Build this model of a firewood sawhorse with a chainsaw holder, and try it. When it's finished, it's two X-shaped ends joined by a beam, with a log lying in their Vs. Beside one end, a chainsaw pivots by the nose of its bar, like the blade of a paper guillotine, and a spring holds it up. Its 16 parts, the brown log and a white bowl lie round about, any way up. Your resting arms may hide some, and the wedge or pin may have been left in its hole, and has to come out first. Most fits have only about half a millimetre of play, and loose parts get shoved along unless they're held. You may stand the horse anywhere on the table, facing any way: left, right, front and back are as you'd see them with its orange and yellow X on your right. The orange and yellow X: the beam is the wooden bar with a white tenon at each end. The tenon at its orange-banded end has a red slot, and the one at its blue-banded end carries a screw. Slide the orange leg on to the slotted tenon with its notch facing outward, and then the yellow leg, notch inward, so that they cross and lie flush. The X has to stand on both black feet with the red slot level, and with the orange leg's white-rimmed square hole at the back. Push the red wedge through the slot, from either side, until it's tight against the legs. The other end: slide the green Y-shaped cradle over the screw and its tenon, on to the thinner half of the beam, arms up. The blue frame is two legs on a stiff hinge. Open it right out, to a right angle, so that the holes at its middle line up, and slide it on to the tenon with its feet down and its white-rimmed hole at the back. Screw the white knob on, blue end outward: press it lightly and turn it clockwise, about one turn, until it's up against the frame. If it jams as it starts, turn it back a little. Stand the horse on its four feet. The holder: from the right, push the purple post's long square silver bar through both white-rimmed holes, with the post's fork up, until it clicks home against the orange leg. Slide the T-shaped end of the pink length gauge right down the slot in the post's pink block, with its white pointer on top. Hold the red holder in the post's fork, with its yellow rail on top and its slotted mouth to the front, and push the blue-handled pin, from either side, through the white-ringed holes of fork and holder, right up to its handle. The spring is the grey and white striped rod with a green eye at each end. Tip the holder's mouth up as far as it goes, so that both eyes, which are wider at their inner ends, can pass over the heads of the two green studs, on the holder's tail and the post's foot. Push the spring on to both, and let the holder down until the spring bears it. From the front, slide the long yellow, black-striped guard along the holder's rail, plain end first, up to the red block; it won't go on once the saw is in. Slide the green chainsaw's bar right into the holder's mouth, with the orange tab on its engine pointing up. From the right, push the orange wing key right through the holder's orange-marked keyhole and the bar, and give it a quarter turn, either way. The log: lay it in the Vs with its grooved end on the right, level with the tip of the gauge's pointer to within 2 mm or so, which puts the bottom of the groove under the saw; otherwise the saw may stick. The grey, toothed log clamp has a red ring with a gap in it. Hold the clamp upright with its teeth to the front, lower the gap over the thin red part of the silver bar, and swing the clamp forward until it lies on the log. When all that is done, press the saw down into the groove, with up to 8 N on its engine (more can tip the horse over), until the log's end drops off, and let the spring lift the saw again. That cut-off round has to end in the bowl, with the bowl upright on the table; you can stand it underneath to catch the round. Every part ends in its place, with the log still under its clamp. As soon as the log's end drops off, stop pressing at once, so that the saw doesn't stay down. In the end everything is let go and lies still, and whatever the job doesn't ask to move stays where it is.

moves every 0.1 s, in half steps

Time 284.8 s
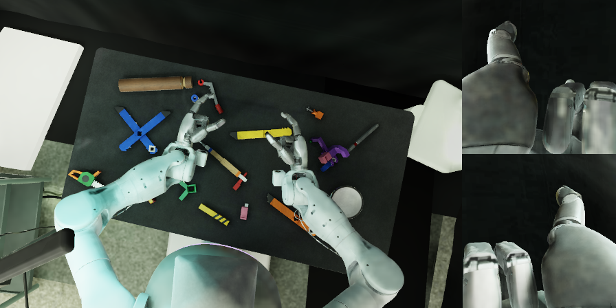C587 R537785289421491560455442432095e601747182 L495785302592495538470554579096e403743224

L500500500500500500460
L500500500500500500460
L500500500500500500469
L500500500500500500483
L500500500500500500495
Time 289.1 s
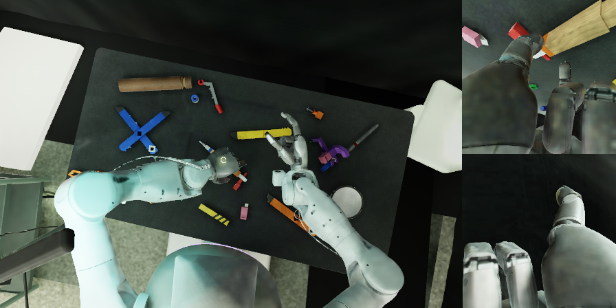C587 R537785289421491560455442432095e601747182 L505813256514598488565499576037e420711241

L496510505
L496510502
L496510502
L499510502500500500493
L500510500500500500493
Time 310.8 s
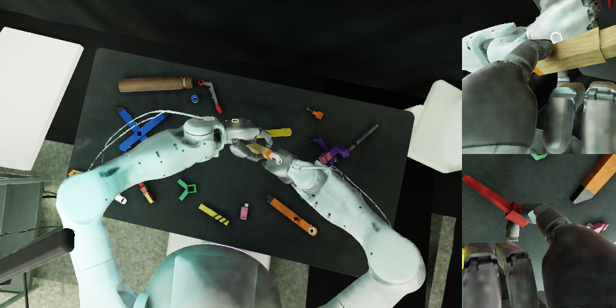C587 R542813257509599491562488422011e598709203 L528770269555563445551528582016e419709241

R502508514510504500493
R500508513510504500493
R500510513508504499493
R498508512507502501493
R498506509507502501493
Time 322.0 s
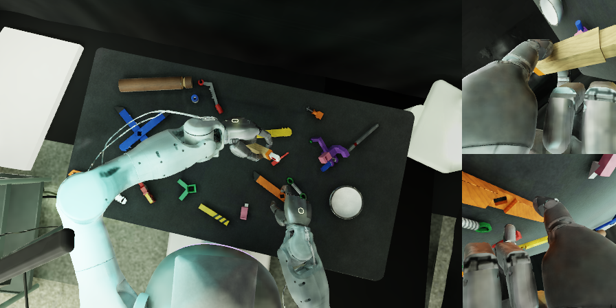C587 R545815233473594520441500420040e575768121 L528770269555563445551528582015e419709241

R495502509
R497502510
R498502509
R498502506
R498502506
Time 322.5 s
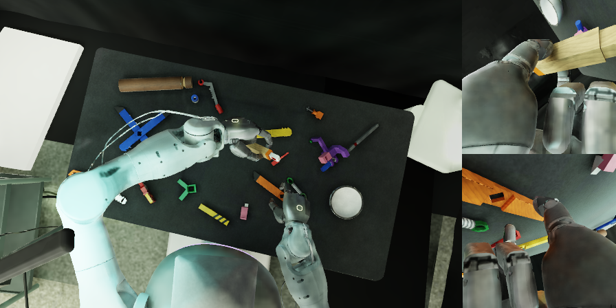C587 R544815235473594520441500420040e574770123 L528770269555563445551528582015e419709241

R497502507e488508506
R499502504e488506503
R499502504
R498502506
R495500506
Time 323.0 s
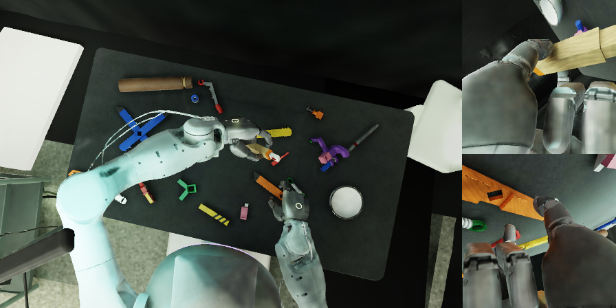C587 R544815236473594520441500420040e573771124 L528770269555563445551528582015e419709241

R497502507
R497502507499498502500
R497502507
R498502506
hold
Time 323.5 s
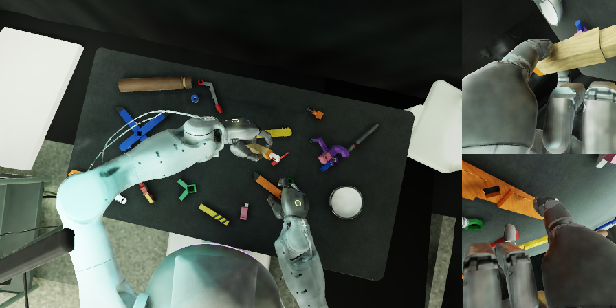C587 R543816238473594519441499419040e572772126 L528770269555563445551528582015e419709241

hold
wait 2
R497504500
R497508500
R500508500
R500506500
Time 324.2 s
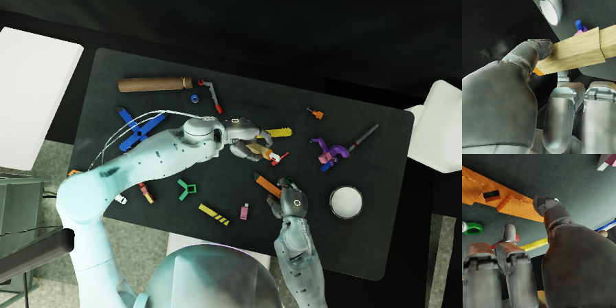C587 R543817238472594519441499419040e572772126 L528770269555563445551528582015e419709241

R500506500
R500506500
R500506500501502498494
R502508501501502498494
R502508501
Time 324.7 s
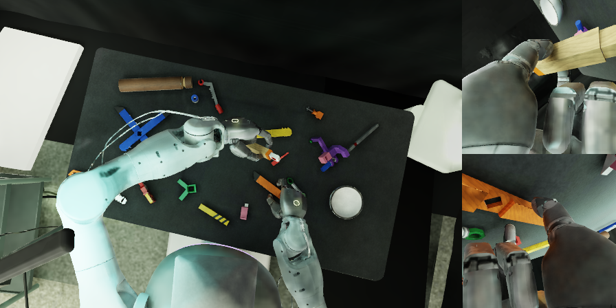C587 R543819238473594519441499420037e572772126 L528770269555563445551528582015e419709241

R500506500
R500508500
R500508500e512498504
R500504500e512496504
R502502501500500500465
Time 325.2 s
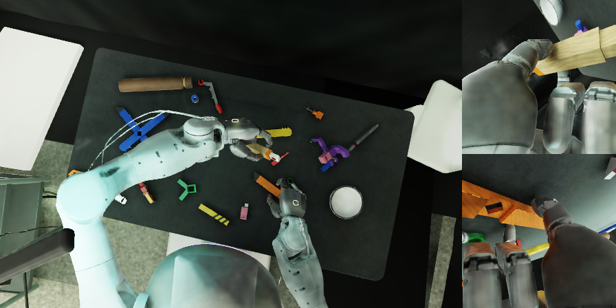C587 R542821238473594519441500419030e573772126 L528770269555563445551528582015e419709241

R502500501500500500465
R502500501500500500481
R500500500500500500481
R501500498500500500481
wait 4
R493460499506494499490 L488456498498504499490
R486418499512486502490 L477414500497506497490
R490444500510488500490 L476434504498504499490
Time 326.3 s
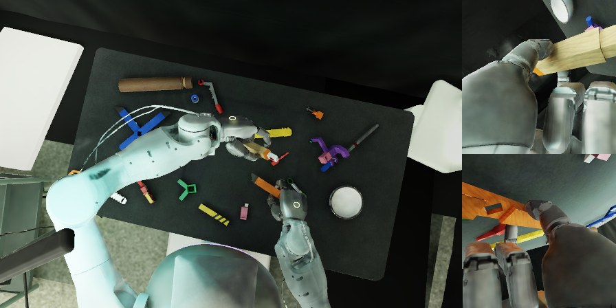C587 R541811238471593522446503416023e576770125 L525759269553562442553528580015e416705240

R493480499507494501490 L480470502498504499490
R493488499507494501490 L482480501
R493488499506492499490 L482480501498504499490
R493488499506494499490 L483478499498506499490
R494488501507494501490 L483478499498504499490
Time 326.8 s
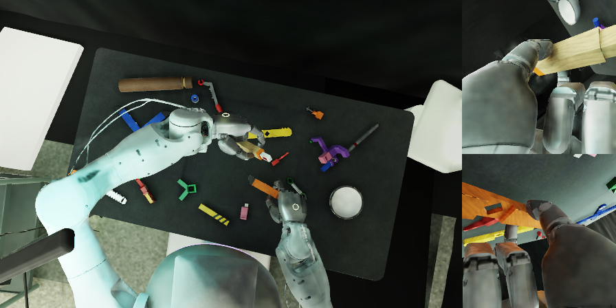C587 R539807238469591526451508413023e579768124 L520753269552560439557529577015e412702239

R493488499507492501490e522488502 L482478501498504499490
R494488501506494499490e525488504 L484482500498504499490
R494488501504494501490 L484482500498504499490
R493488499507494501490 L482480501498504499490
R493488499507494501490 L482478501498504499490
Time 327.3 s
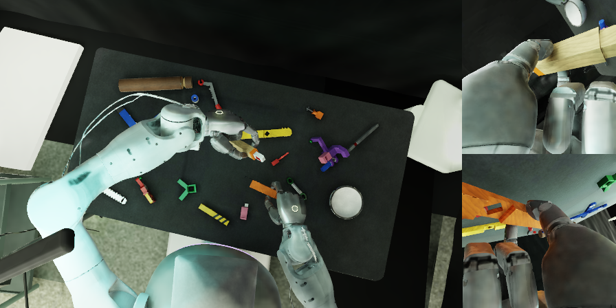C587 R537804238467590529456513411023e583765124 L516748269550559436560530574015e409700237

R493488499507494501490 L482478501498504499490
R492488501507494501490e523486506 L482478501498504499490
R493488499506494499490e527486508 L482480501498504499490
R494488501506492499490 L483480502500504497490
R493488499506494502490 L484480500500504497490
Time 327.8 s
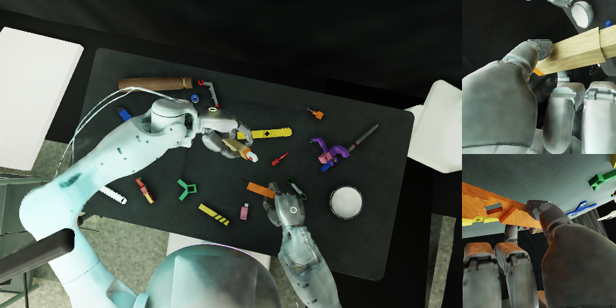C587 R535801238464588532462518409023e587763125 L511742269548557434563529572015e407698236

R493488499506494502490 L483482499498506499490
R492486501507492501490e524486509 L482480501497506500490
R492486501507492501490e527482511 L482480501497504500490
R493486499507492501490 L483480499498504499490
R491486498507492501490 L481480498498504499490
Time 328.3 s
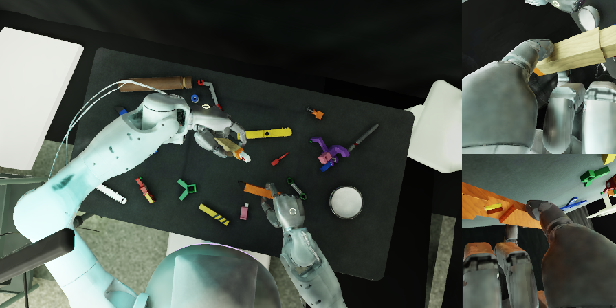C587 R532797237461585535468523408023e592759126 L506737269546556430567531568015e405697235

R491486498507494501490 L480480499498506499490
R493488499507494501490 L484482500
R490484500508490499490e529480515 L488488498498504499490
R487478500511488499490e535474520 L487492497499504502490
R487476500513488500490 L488494498499504502490
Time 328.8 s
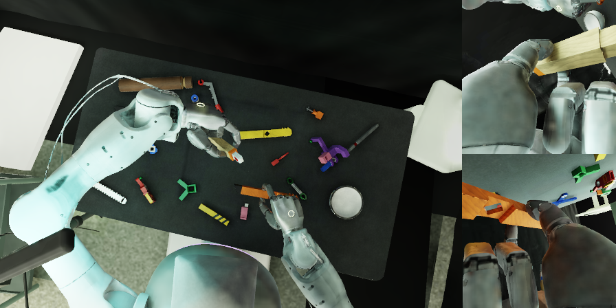C587 R530793237458582538475530408023e596756128 L503733268543555428569531565015e404696234

R486476499512486502490 L488492498
R486478499512486502490 L488496496499504504490
R487476500513488503490e523480519 L488500496499506504490
R487476500513488500490e528476523 L489502494499506504490
R486478499513488500490 L489502494499506504490
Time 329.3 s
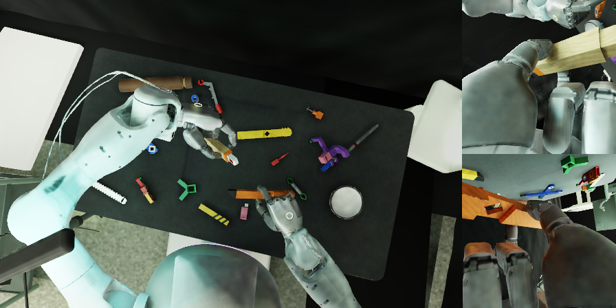C587 R525786237451576542487542410023e601751132 L499733267538555426571534561015e403695233

R484476500512486502490 L491504492499506504490
R486478499512486502490 L492508494498504506490
R487478500513488500490 L492508494499504507490
R487478500513488500490e518484519 L493508492501506506490
R486476499512488502490e518482522 L495510493499506504490
